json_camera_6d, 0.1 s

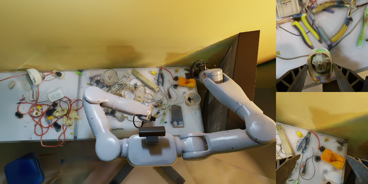R 350 -130 1105, -16 -26 95, 96 -27 8, 82. L 50 199 1228, 2 31 95, 96 26 -10, 43. Camera 1341, -2 -31 -95
{"right": {"position": [0.350, -0.130, 1.105], "rotation": [-0.238, -0.927, -0.291, 0.959, -0.272, 0.082], "gripper": 0.082}, "left": {"position": [0.050, 0.199, 1.228], "rotation": [0.279, -0.914, 0.295, 0.960, 0.260, -0.102], "gripper": 0.043}}

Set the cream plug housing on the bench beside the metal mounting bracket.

{"right": {"position": [0.350, -0.130, 1.105], "rotation": [-0.238, -0.927, -0.291, 0.959, -0.272, 0.082], "gripper": 0.082}, "left": {"position": [0.051, 0.195, 1.215], "rotation": [0.280, -0.915, 0.292, 0.960, 0.260, -0.105], "gripper": 0.000}}
